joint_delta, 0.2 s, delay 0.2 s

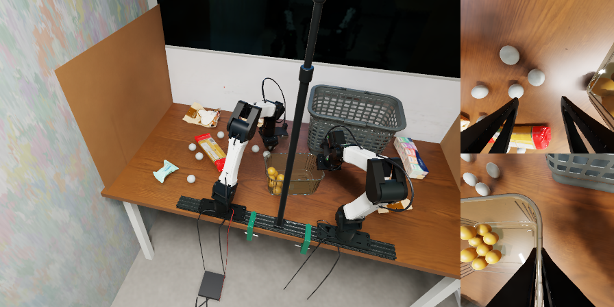R joints 20 71 41 -29 -5 7, 282 -136 122, 47 25 -85, 27 -95 -13, 7. L joints -20 115 90 -57 -1 43, 392 118 101, 16 -1 -99, -87 -47 -14, 60. Camera -691 41 1022, 71 18 -68, 25 -97 0

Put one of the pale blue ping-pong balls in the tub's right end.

R501505502493501499493 L508515478519517506499
